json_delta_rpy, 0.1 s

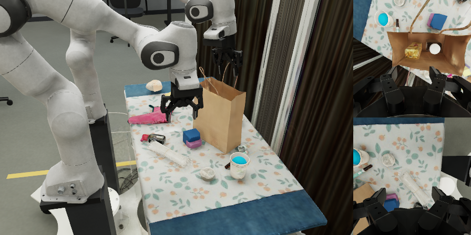R 371 -238 260, 0 0 -100, -100 -6 0, 85. L 599 -50 336, 15 -11 -98, -54 82 -17, 62. Camera 200 -1069 818, 15 82 -55, 98 -18 0

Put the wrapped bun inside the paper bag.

{"left": {"position": {"x": -0.4, "y": 0.0, "z": -0.2}, "rotation": {"roll": -0.1, "pitch": 0.1, "yaw": 0.0}}}
